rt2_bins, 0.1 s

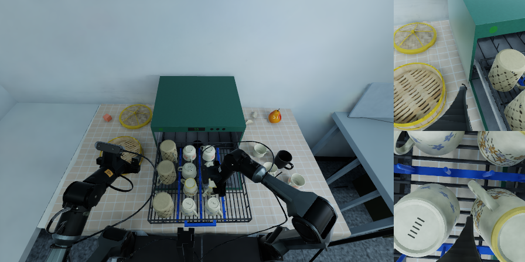R 200 -60 160, -2 27 -96, 99 12 1, 66. L 235 255 329, 83 -16 -54, -19 -98 -2, 70. Camera -97 12 897, 62 0 -78, 2 -100 2

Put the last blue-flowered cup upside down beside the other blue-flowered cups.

0 129 118 139 130 123 117 87 128 128 128 128 128 128 74
